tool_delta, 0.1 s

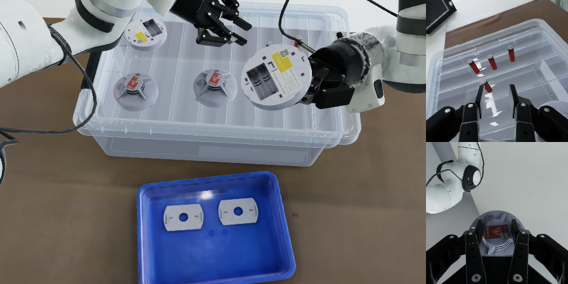R 91 468 354, -74 -33 -58, 66 -19 -73, 45. L 57 625 623, 83 54 -14, -30 22 -93, 36. Camera 910, -1 87 50, 100 1 0

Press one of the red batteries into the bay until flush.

R503523518504490491460 L478474524498498485501
